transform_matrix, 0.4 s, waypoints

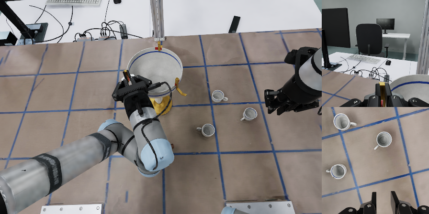R 384 -368 293, -1 0 -100, -25 -97 0, 24. L 521 94 328, 93 34 -17, 34 -94 1, 10. Camera 170 -36 814, 42 4 -91, -3 -100 -5
right matrix: 0.968 -0.252 -0.005 0.384 -0.252 -0.968 -0.001 -0.368 -0.005 0.002 -1.000 0.293; gripper: 0.024
left matrix: 0.159 0.342 0.926 0.521 0.064 -0.940 0.336 0.094 0.985 0.006 -0.171 0.328; gripper: 0.010

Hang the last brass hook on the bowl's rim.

right matrix: 0.971 -0.240 -0.007 0.383 -0.240 -0.971 0.000 -0.368 -0.007 0.002 -1.000 0.293
left matrix: 0.160 0.344 0.925 0.521 0.061 -0.939 0.338 0.095 0.985 0.002 -0.171 0.321; gripper: 0.000
